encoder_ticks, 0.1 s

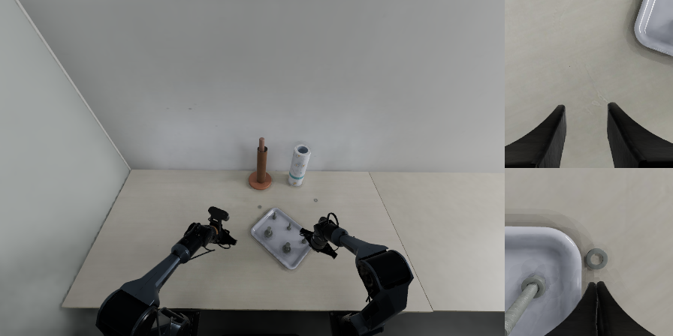R joints 19 100 -48 -7 39 65, 280 -232 36, 9 -9 -99, -69 -73 1, 0. L joints -24 82 -48 -1 35 -1, 299 165 135, 41 -18 -89, -40 -92 0, 32. Camera -61 43 952, 66 0 -75, 0 -100 0
2266,3191,1505,1973,2495,2792,0,1777,2978,1505,2038,2446,2042,32

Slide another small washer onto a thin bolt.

2260,3191,1506,1972,2498,2795,0,1777,2978,1505,2038,2446,2042,33
